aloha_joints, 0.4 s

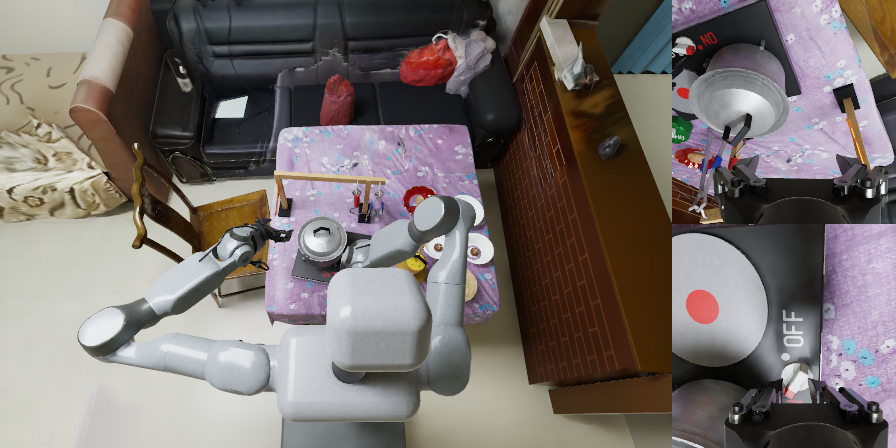R joints 48 83 -120 108 -74 17 -12, 389 10 65, 18 22 -96, -97 21 -13, 30. L joints -44 -11 84 -125 80 -36 20, 489 213 301, 60 -32 -74, 47 88 0, 89. Camera -101 24 1463, 46 0 -89, 0 -100 0
[-0.774, -0.191, 1.461, -2.183, 1.403, -0.630, 0.356, 0.99, 0.841, 1.444, -2.099, 1.878, -1.299, 0.299, -0.212, 0.34]

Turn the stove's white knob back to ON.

[-0.774, -0.191, 1.461, -2.183, 1.403, -0.630, 0.356, 1.00, 1.031, 1.225, -2.063, 2.058, -1.328, 0.401, -0.161, 0.91]
